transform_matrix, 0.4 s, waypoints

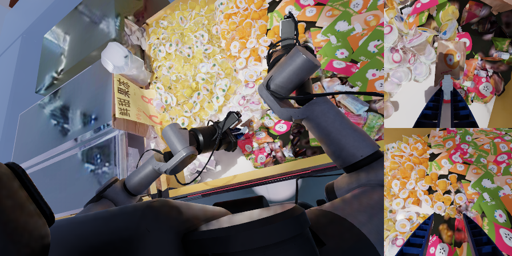R 496 -364 213, 70 -22 -68, -33 -94 -4, 51. L 308 -118 127, 19 -49 -85, -93 -37 1, 11. Camera 75 -272 853, 37 41 -84, -17 -86 -49
right matrix: 0.629 -0.334 0.703 0.496 -0.254 -0.942 -0.220 -0.364 0.735 -0.041 -0.677 0.213; gripper: 0.051
left matrix: 0.316 -0.930 0.187 0.308 -0.789 -0.367 -0.493 -0.118 0.527 0.009 -0.850 0.127; gripper: 0.011

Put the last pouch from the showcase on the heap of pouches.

right matrix: 0.629 -0.333 0.702 0.496 -0.254 -0.942 -0.220 -0.364 0.735 -0.040 -0.677 0.213; gripper: 0.052
left matrix: 0.293 -0.939 0.180 0.311 -0.805 -0.344 -0.483 -0.145 0.516 -0.003 -0.857 0.075; gripper: 0.003
